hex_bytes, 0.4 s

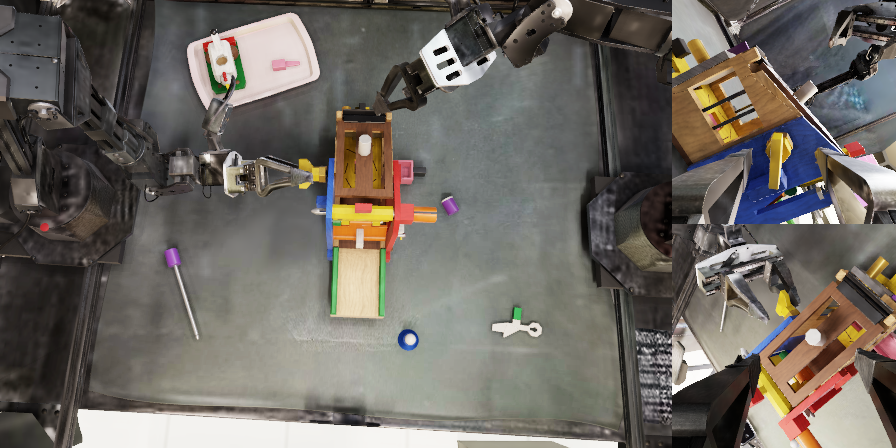R 74 606 322, -64 76 -4, 62 55 56, 62. L -48 746 268, 100 -2 3, 0 -91 -42, 55. Camera 863, 0 97 25, 100 0 0

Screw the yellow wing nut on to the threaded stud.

8008008008008008000008017E27EB7AE76E87F83A
